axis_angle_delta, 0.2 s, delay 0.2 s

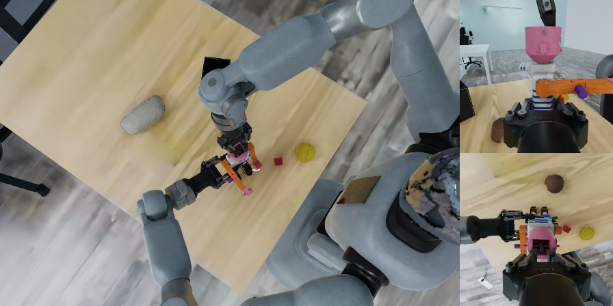R 380 39 286, -26 9 -96, -35 -94 0, 20. L 391 34 155, -33 -90 -27, -94 35 0, 37. Camera 251 250 1356, 14 -18 -97, -82 -57 -1

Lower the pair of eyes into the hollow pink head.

right position: 0.0 -1.2 3.1; rotation: -0.08 0.01 -1.00 1.8; gripper: 2.1
left position: 0.0 0.0 0.0; rotation: 0.68 0.73 -0.10 0.1; gripper: 0.0
